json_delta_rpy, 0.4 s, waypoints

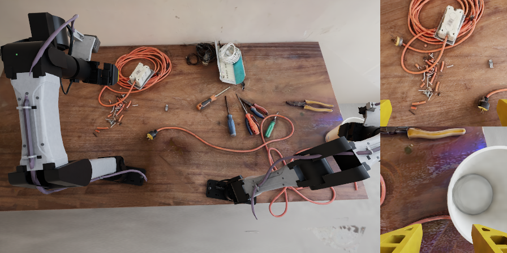R 265 -610 169, 43 -6 -90, -4 -100 5, 43. L 274 278 316, 49 0 -87, 1 -100 0, 94. Camera -46 -70 826, 35 5 -94, 16 -99 0

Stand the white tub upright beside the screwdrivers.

{"right": {"position": {"x": 2.9, "y": -13.4, "z": 3.8}, "rotation": {"roll": -1.0, "pitch": -2.0, "yaw": 0.3}, "grip": 0.45}}
